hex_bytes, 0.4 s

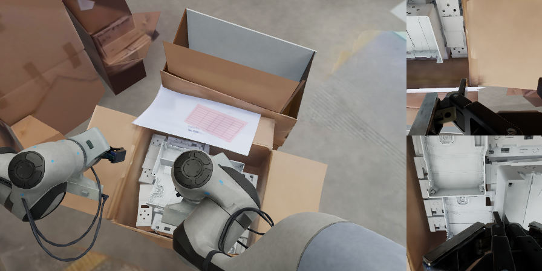R -8 818 198, 3 99 11, -97 0 25, 3. L -285 815 340, 12 86 49, -97 -1 25, 88. Camera 1148, 0 91 42, 100 0 0

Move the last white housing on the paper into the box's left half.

96093196980F7A6810FF3800800800800800800000
